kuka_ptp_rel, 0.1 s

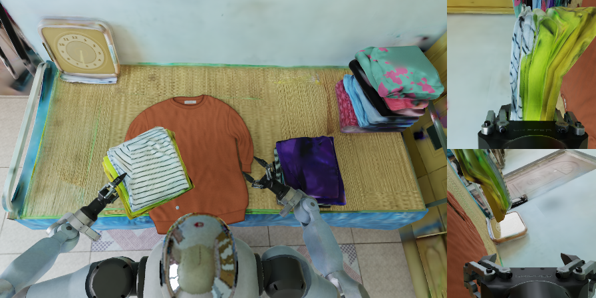R joints -86 43 31 103 -29 46 7, 410 -185 222, 64 76 9, 27 -33 90, 103. L joints 143 -14 -61 -109 43 -16 -52, 358 286 236, 76 -65 0, -1 -1 -100, 53. Camera 0 -9 1318, 40 -7 -91, -3 -100 6

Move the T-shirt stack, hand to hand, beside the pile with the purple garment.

R: PTP_REL {A1 1.43, A2 -3.32, A3 -2.28, A4 -0.80, A5 -2.09, A6 0.02, A7 3.96}
L: PTP_REL {A1 -0.72, A2 3.41, A3 0.57, A4 0.28, A5 -0.94, A6 0.06, A7 -0.04}
L: GRIP(13.2)
